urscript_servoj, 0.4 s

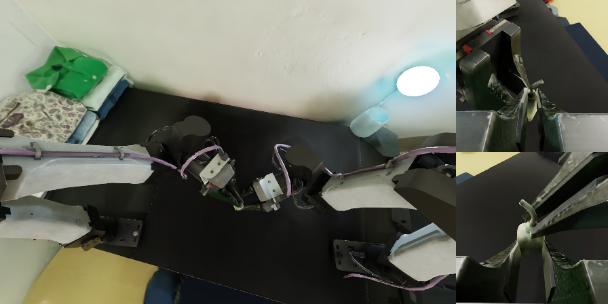R joints 50 112 28 62 -67 -28, 103 -10 61, -47 87 -14, 86 49 13, 26. L joints -51 99 42 27 70 22, 103 -6 114, -54 -82 -17, -84 53 11, 11. Camera 48 1 571, 38 6 -92, 9 -100 -3
servoj([0.8753, 1.9498, 0.4929, 1.0747, -1.1665, -0.4858]) # right
rq_move(180) # right
servoj([-0.8826, 1.7349, 0.7263, 0.4730, 1.2210, 0.3897]) # left
rq_move(224) # left

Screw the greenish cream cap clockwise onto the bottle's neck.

servoj([0.8697, 1.9513, 0.4965, 1.0784, -1.1734, -0.4928]) # right
rq_move(255) # right
servoj([-0.8870, 1.7332, 0.7503, 0.4271, 1.2100, 0.3758]) # left
rq_move(177) # left
